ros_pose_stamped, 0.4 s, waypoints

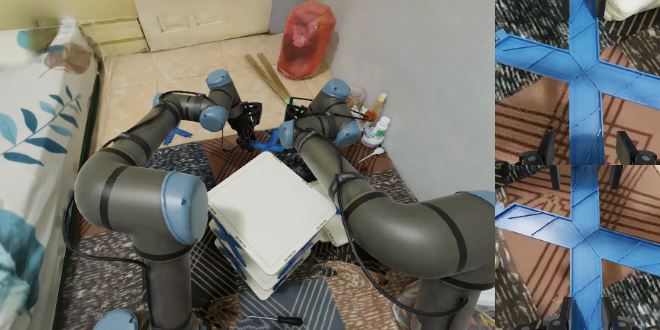R 680 -58 173, 0 38 -93, 100 -1 0, 29. L 680 80 166, -1 -37 -93, -100 0 1, 59. Camera 28 -15 943, 57 10 -81, 17 -99 0
right_pose: {position: {x: 0.6802, y: -0.0584, z: 0.1733}, orientation: {x: -0.695, y: -0.692, z: -0.137, w: 0.136}}
right_gripper: {position: 0.0294}
left_pose: {position: {x: 0.6796, y: 0.0796, z: 0.1656}, orientation: {x: 0.695, y: -0.694, z: 0.130, w: 0.135}}
left_gripper: {position: 0.0590}

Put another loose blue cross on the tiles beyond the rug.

right_gripper: {position: 0.0001}
left_pose: {position: {x: 0.6796, y: 0.0796, z: 0.1630}, orientation: {x: 0.697, y: -0.692, z: 0.131, w: 0.135}}
left_gripper: {position: 0.0155}
